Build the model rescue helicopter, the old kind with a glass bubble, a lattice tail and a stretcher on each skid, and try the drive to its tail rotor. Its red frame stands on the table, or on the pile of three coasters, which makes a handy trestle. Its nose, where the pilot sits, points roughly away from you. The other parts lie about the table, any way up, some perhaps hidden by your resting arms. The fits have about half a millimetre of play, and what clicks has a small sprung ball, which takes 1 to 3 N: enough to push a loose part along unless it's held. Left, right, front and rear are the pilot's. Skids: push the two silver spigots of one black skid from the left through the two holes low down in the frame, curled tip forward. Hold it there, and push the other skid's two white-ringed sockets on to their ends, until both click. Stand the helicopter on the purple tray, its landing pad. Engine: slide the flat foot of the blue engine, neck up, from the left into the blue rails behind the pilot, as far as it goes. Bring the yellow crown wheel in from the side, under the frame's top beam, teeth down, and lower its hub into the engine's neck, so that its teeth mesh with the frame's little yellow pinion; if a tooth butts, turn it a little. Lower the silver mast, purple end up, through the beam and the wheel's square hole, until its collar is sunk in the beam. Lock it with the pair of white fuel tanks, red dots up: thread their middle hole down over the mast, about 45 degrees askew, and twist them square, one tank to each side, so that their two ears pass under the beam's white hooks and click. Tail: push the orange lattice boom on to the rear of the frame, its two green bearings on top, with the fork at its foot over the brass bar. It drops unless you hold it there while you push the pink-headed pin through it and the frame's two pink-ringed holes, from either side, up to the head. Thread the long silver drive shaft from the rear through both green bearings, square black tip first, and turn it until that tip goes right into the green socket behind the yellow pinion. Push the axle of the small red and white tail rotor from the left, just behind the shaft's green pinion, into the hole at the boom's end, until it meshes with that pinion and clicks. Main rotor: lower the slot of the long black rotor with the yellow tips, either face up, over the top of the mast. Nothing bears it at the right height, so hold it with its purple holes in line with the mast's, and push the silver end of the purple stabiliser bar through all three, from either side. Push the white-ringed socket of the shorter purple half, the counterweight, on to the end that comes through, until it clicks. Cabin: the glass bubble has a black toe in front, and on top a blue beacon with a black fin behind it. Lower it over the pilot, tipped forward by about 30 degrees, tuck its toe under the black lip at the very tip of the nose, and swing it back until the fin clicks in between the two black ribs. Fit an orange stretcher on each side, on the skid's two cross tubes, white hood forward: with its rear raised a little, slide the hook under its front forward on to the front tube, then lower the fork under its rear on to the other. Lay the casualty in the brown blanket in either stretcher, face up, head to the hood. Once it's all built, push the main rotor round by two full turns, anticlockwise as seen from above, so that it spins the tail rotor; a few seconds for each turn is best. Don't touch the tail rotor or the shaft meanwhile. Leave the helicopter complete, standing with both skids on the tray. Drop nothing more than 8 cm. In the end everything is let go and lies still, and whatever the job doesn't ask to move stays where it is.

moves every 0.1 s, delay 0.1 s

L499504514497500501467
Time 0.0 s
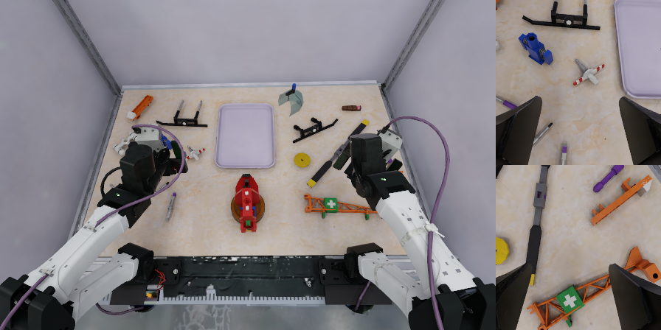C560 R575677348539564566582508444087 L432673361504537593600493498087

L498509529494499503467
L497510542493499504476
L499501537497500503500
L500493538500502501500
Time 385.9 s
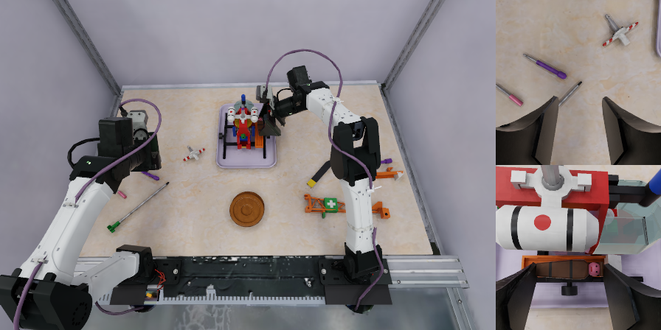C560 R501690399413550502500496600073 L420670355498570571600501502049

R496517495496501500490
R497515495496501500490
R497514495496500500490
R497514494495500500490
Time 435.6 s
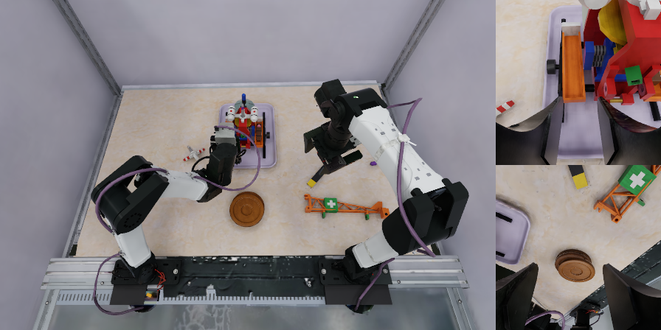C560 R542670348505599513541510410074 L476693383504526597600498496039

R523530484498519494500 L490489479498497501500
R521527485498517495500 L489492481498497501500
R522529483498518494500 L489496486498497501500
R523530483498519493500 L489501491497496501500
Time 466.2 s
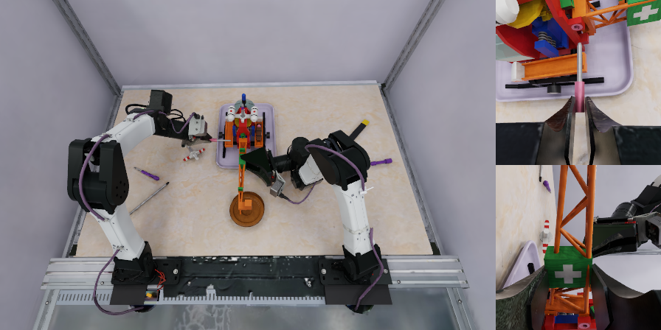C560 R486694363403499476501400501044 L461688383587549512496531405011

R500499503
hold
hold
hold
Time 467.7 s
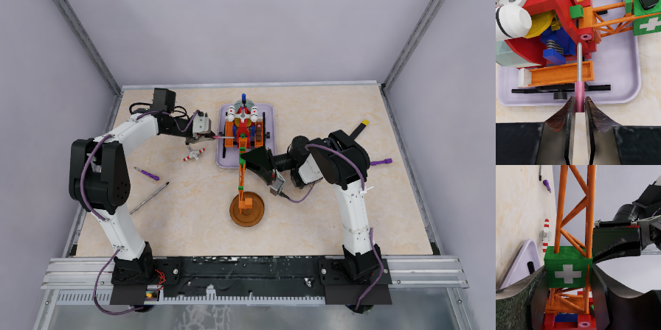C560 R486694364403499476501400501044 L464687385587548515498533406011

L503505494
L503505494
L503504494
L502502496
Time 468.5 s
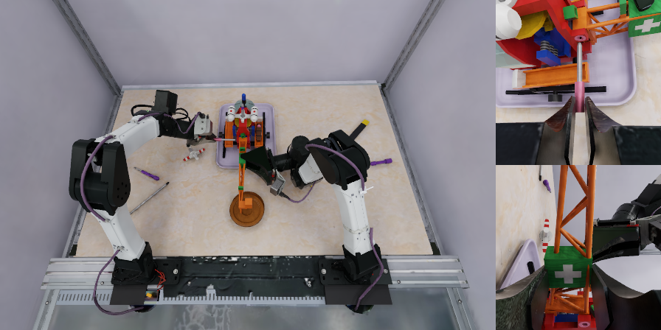C560 R486694364403499476501400501044 L465688384587548514498532405011

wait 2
L501501500
L502500500
L504500500
L505500500
L506500500
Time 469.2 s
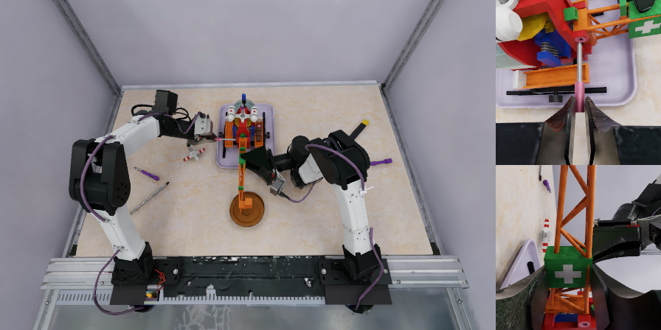C560 R486694364403499476501400501044 L465688384587548514498532405011

L505500500
L503500500
hold
hold
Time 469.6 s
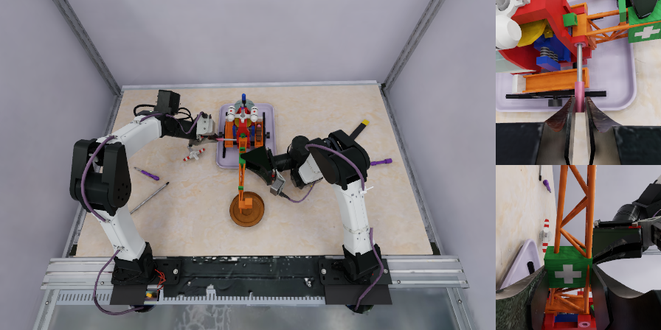C560 R486694364403499476501400501044 L467688384587548514497531405011

hold
L503500500
L505500500
L507500500
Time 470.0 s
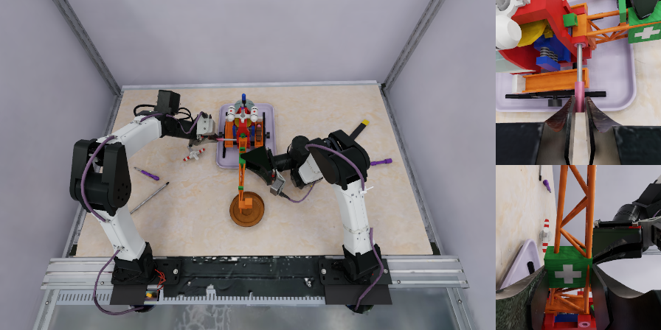C560 R486694364403499476501400501044 L467688383587548514498531405011

L508501500
L507501500
L507501500
L505501500
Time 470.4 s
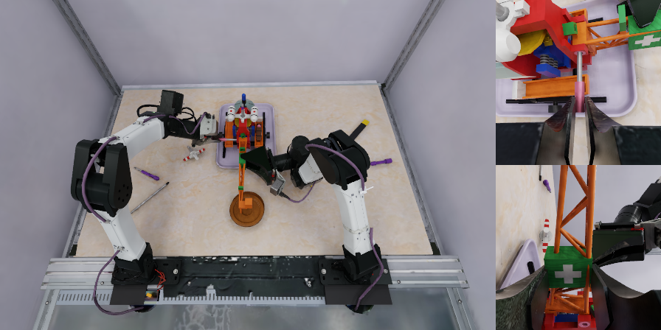C560 R486694364403499476501400501044 L469688383587548514497532405011

L504501500
L502501500
L502501500
hold
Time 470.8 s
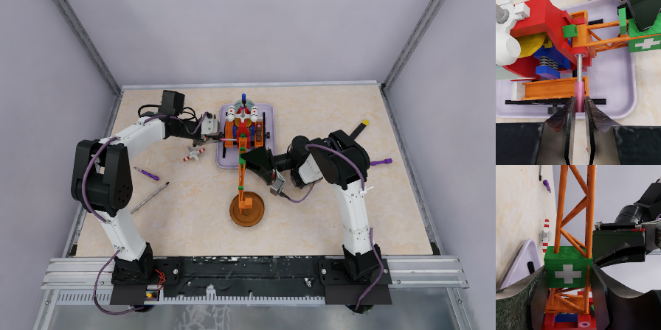C560 R486694364403499476501400501044 L470688383587548514498531405011

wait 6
L502501500
L505501500
L507501500
L509501500
L509501500
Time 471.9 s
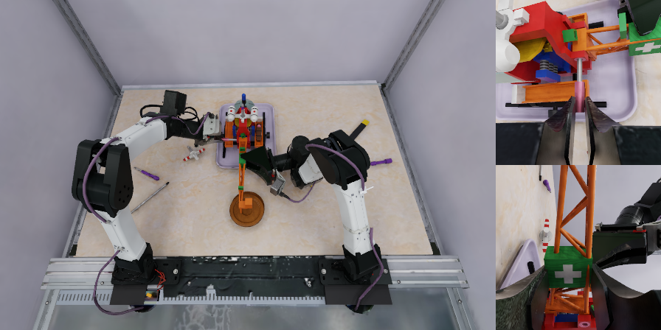C560 R486694364403499476501400501044 L472688383587548514498532405011

L509501500
L509502500
L510502500
L511502500
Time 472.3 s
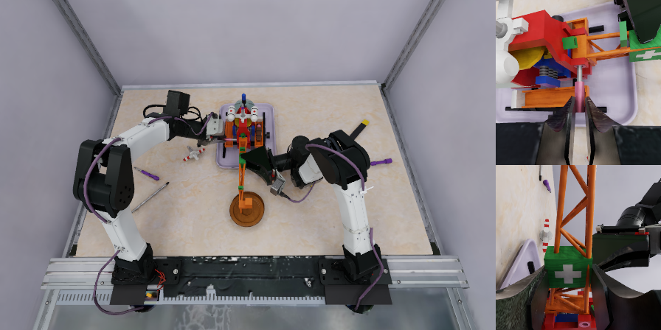C560 R487694364403499476501400501044 L474688383586548514498532405011

L511502500
L509502500
L508502501
L508502500
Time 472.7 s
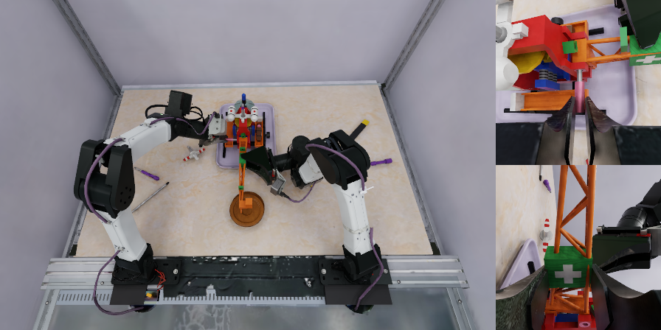C560 R487694364403499476501400501044 L475688383586549515499531405011

L508502500
L507501500
L507502500
L507502500
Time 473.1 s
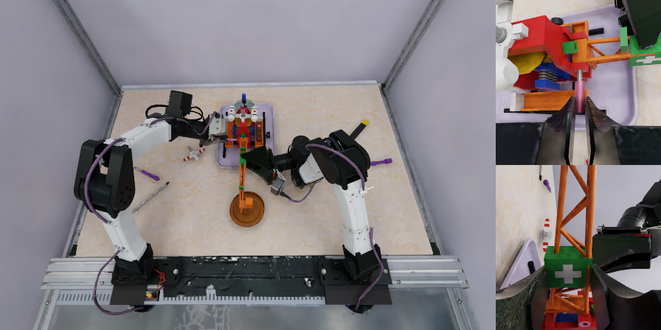C560 R487694364403499476501400501044 L475688383586549515499531405011

L506502500
L505502500
L504502499
L504501499
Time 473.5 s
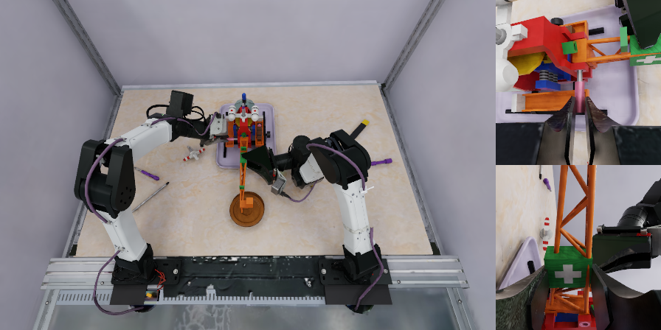C560 R487694364403499476501400501044 L475688384586549516499532405011

L504501499
L503501499
hold
L498501498
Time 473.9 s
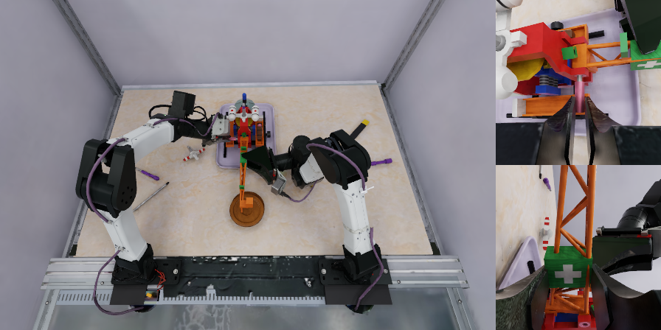C560 R487694365403499476501400501044 L477688384586548515498533406011

L498501498
L498501498
L498501498
L498501498
L498500498
L498500498
L498501498
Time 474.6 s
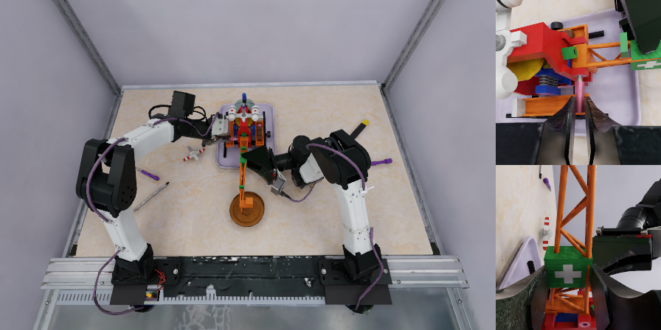C560 R487694365403499476501400501044 L477688384586548515498533406011

L499500498
L499500498
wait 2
R501500500
R502500500501498500490
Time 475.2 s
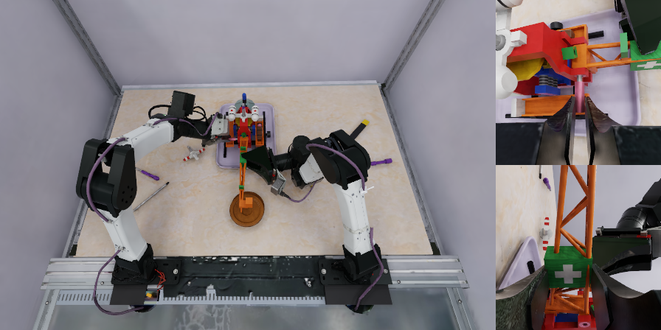C560 R487694365403499476501400501044 L477688384587548515498533405011

hold
hold
hold
hold
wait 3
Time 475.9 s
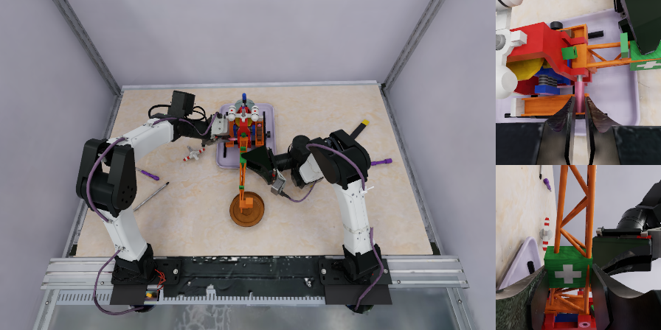C560 R487694364403499476501400500044 L477688384587548515498532405011

hold
hold
hold
hold
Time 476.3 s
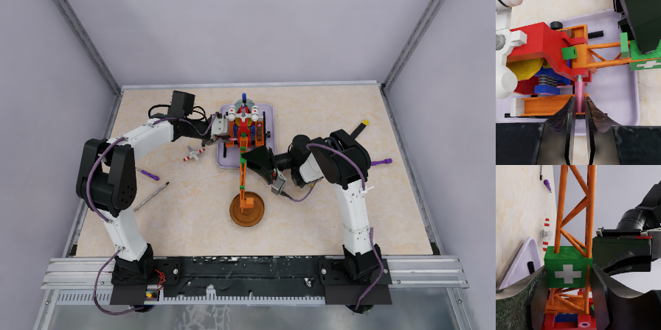C560 R487694364403499475501400500044 L477688384587548514498532405011

L502500500
L505500499
L507500499
L509501498
L508501499
L508501499
L508501499
L508501499
L508501499
L508501499
L506500499
L504501499
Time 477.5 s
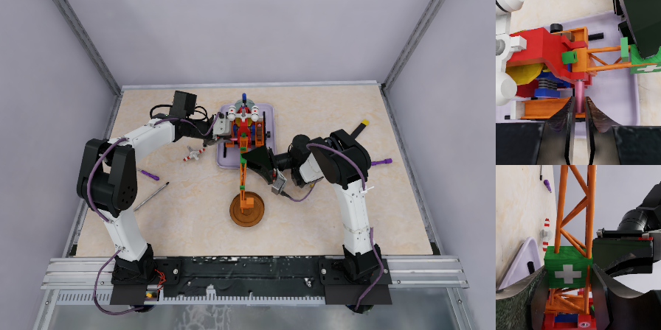C560 R487694364403499475501400500044 L478688384586548515498532405011

L502501499
hold
hold
hold
R500500499500500500514 L500501499500501500526
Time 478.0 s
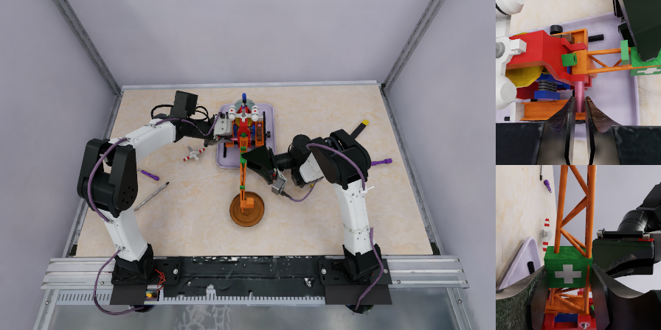C560 R487694364403499475501400500044 L479688384586548515498532405011

R500500499500500500510 L500501499500501500526
R500500500500500500510 L500500500500500500523
R501504499496500499500 L491500508501497501500
R501506499495500498500 L487500512502495502500
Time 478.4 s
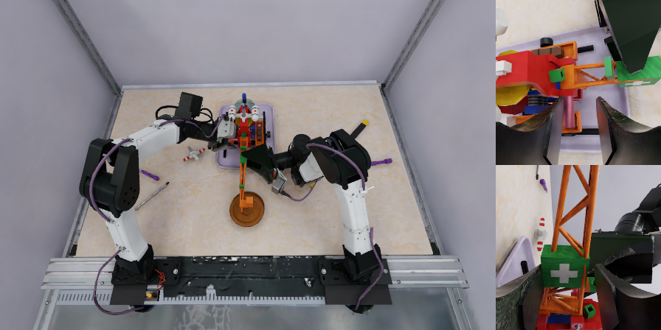C560 R487693365403498474503400496055 L483688380588547510494530405036

R500505498496500498500 L489500510502496502500
R500506498496500498500 L490500509502496502500
R500505499496500498500 L492500508502497502500
R501504499496500499500 L495500506502498502500
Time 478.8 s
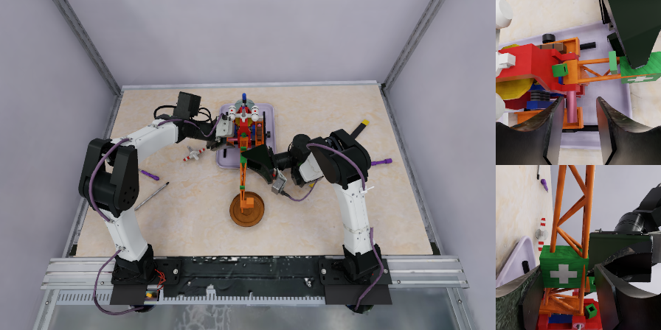C560 R487693365403499474502400497055 L481688381588547511496530405036

R501503499496500499500 L497500504
R501502498497500499500 L499500503
R500503498497500499500 L499499503
R500503498 L500499502
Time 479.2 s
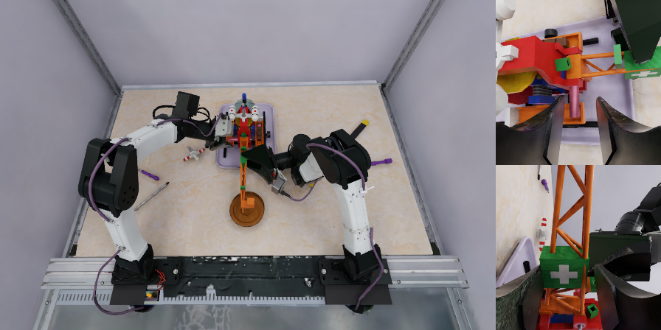C560 R487693365403499474502400498055 L480689382587548513497530405036

R501502498 L500498502
R501502499 L501498501
R501502499 L501497501
R500502499 L501497501
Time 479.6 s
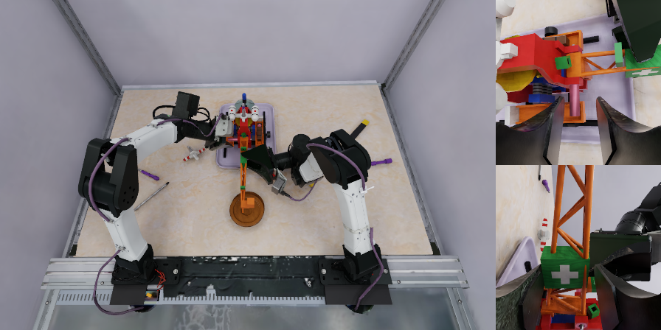C560 R487694365403499474502400499055 L480689382586549513497531405036

L501498501
L501498501
L501498501
L501498501
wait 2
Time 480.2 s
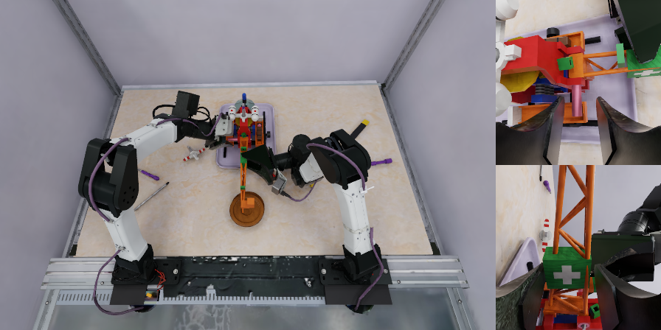C560 R487694364403499474501400500055 L480688383586549513497532405036

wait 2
R506500499 L496496498
R512500498 L491492498
R521500496 L485484495
R529497496 L480476494
R529494498501501500500 L478469491
